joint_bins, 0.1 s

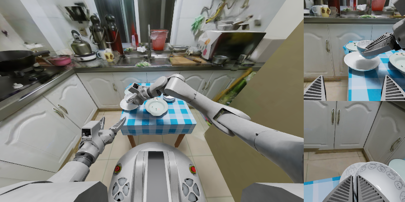R joints -4 -24 -55 -118 26 -64 22, 509 203 99, 33 70 -63, 94 -23 24, 7. L joints 127 -1 -8 -164 -8 17 -4, 347 250 111, 94 -2 -33, -1 -100 2, 119. Base. Head 0 42. Camera 41 25 535, 74 0 -67, 1 -100 0

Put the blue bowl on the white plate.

128 133 123 138 125 134 126 0 128 128 128 128 128 128 128 253 128 128 128 128 128
